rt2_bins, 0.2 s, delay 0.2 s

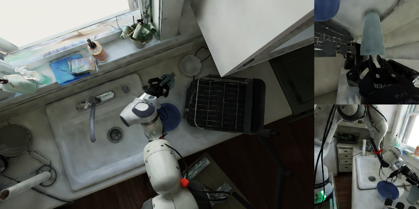R 595 -395 155, 13 -90 -42, 99 15 -1, 25. Camera 438 -192 1151, 9 -8 -99, -64 -77 0

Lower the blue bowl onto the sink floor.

0 113 152 134 142 150 156 184
